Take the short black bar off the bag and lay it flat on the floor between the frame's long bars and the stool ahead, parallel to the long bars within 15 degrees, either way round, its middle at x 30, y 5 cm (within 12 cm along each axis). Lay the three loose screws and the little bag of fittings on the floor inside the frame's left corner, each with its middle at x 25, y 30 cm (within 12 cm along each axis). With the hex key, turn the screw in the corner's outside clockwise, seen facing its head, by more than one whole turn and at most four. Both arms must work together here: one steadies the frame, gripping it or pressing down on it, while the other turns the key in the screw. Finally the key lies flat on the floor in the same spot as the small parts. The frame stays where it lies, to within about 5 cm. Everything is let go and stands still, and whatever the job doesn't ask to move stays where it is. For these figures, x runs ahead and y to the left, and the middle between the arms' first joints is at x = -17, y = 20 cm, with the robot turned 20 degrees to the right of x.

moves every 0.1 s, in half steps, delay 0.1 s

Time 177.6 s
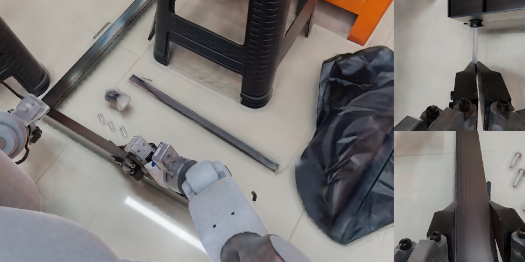C563 R449727348426550545552500585028e521625254 L392730370476581553574551455003e330624328

L501500506520500534498
L501500504512500519498
L501502504503500506498
hold
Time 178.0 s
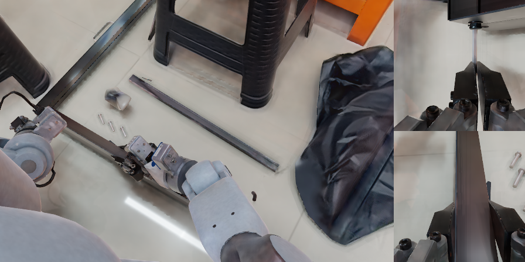C563 R449727348426550545552500585028e521625254 L391729370464570561564567461003e340632322

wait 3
L498500498
L495500493
L492500487
L490500481e490498473
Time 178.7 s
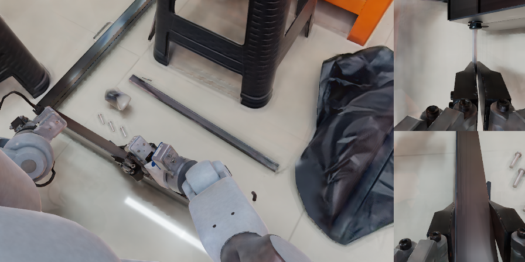C563 R449727348426550545552500585028e521625254 L391729370464570561563567461003e339631322

L490488481495498493498e469484476
L490478481488496483498
R500500500500500500524 L495452491486500474498
R500500500500500500524 L501432496488502467498
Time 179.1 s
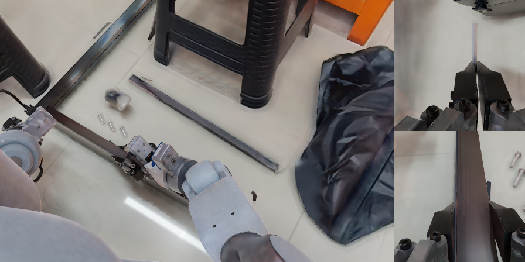C563 R449728348426550545552500585028e521625254 L389727367469576557569560458003e333627320

R500498502500500500521 L508426497487504465498
R498488512502502502506 L512430500487504463498
R498488512 L522446511487500465498
R499492510 L533458522488496467498
